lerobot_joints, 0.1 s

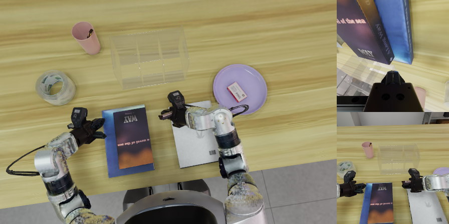R joints -31 -16 6 -3 98 79 -51, 287 -19 83, 36 54 -76, -31 84 45, 0. L joints -17 34 19 -16 -40 91 -22, 290 179 85, 54 -45 -71, 22 89 -40, 0. Camera 117 -4 764, 25 -4 -97, -14 -99 1
{"right_j1.pos": -30.7, "right_j2.pos": -15.6, "right_j3.pos": 6.2, "right_j4.pos": -3.2, "right_j5.pos": 97.6, "right_j6.pos": 79.4, "right_j7.pos": -50.5, "right_grip.pos": 0, "left_j1.pos": -16.8, "left_j2.pos": 33.7, "left_j3.pos": 19.2, "left_j4.pos": -16.4, "left_j5.pos": -39.6, "left_j6.pos": 90.5, "left_j7.pos": -22.0, "left_grip.pos": 0}

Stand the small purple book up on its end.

{"right_j1.pos": -30.8, "right_j2.pos": -11.6, "right_j3.pos": 8.7, "right_j4.pos": -0.4, "right_j5.pos": 96.3, "right_j6.pos": 76.4, "right_j7.pos": -50.2, "right_grip.pos": 0, "left_j1.pos": -20.0, "left_j2.pos": 41.2, "left_j3.pos": 13.3, "left_j4.pos": -5.2, "left_j5.pos": -45.1, "left_j6.pos": 91.6, "left_j7.pos": -28.1, "left_grip.pos": 0}
